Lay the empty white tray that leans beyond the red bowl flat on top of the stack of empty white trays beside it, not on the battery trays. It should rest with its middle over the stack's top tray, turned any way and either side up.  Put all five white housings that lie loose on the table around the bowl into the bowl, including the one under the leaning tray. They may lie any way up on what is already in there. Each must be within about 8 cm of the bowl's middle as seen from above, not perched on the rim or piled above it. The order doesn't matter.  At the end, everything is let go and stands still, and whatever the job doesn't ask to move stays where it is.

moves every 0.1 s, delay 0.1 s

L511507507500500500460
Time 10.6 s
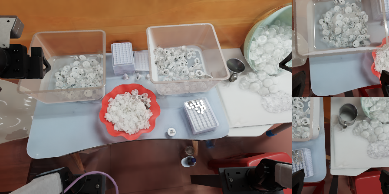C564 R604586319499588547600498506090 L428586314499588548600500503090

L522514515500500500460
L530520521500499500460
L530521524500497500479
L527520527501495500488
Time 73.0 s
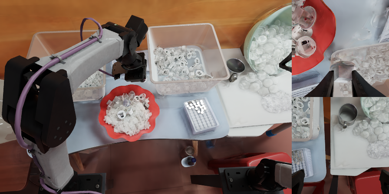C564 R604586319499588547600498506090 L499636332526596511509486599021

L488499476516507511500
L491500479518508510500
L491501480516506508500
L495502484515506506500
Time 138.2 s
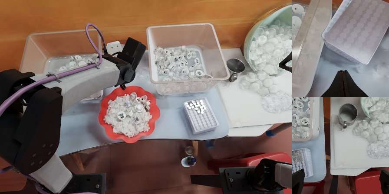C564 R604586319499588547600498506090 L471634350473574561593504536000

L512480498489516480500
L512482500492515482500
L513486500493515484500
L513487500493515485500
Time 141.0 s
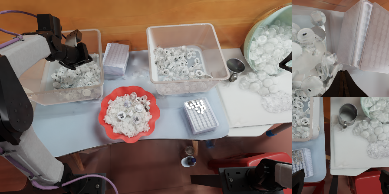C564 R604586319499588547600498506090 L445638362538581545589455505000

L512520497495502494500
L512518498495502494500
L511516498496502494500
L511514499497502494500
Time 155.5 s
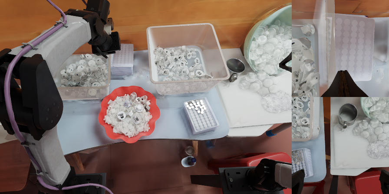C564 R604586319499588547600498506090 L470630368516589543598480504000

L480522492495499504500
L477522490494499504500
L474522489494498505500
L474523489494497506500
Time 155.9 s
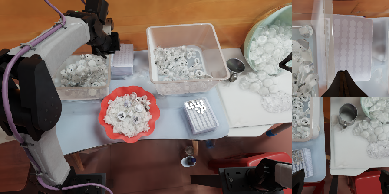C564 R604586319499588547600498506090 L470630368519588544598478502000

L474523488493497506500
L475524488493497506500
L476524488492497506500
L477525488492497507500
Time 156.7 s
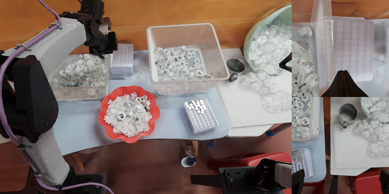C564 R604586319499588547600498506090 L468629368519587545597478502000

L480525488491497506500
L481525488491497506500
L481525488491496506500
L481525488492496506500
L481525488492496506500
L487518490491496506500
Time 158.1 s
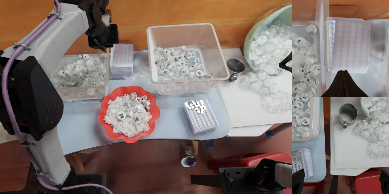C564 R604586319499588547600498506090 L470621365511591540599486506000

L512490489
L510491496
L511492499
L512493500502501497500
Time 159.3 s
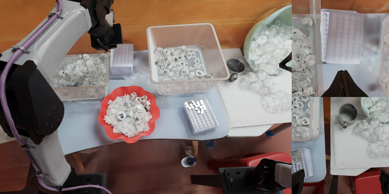C564 R604586319499588547600498506090 L473618363512591539599484507000

hold
hold
hold
hold
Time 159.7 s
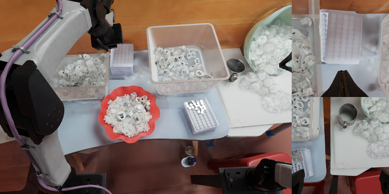C564 R604586319499588547600498506090 L473618363512591539598484507000

hold
L499497496500500501540
L500493492499500501540
L500489485499500501540
L500487478499500501540
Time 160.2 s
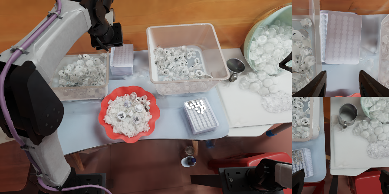C564 R604586319499588547600498506090 L473616362512591540598484507046

L500489475498500501540
L499496475497500501525
L498504479495500502509
L497509482494500502500
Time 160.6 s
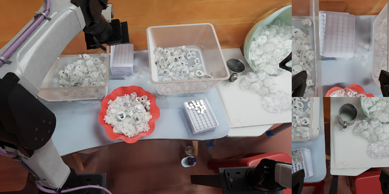C564 R604586319499588547600498506090 L474609357514589544598482506089

L498511486494500502500
L498510485495500502500
L498508484496499502500
L499507483496499502500
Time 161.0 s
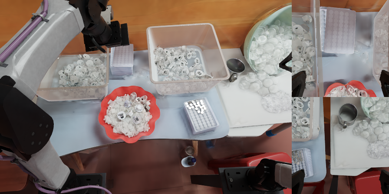C564 R604586319499588547600498506090 L474609355514590542598482506089

L499506485496500502500
L498507489496500502500
L497510491496499503500
L497512492495499503500
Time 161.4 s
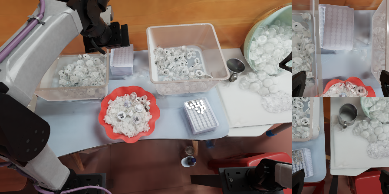C564 R604586319499588547600498506090 L474608353514589543598482506089

L497511492495499503500
L496511492496499503500
L496511493496500503500
L497510494496500502500
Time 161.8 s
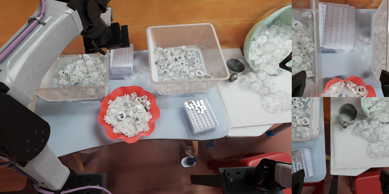C564 R604586319499588547600498506090 L474609352513590541598483506089

L498505496
L499503498
L499503499
L500502500
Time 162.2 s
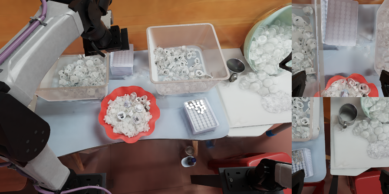C564 R604586319499588547600498506090 L473610351512591539598484507089

hold
hold
hold
hold
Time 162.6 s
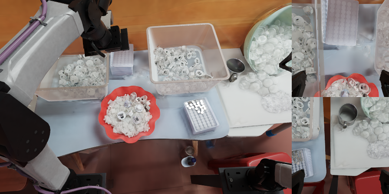C564 R604586319499588547600498506090 L473610351512591539598484507089

hold
hold
hold
hold
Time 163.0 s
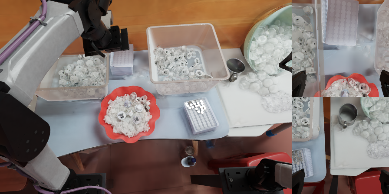C564 R604586319499588547600498506090 L473610351512591539598484507089

hold
hold
hold
hold
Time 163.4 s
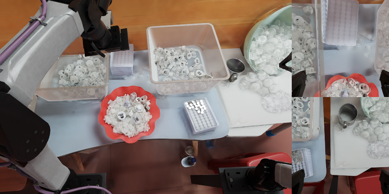C564 R604586319499588547600498506090 L473610351512591539598484507089

done
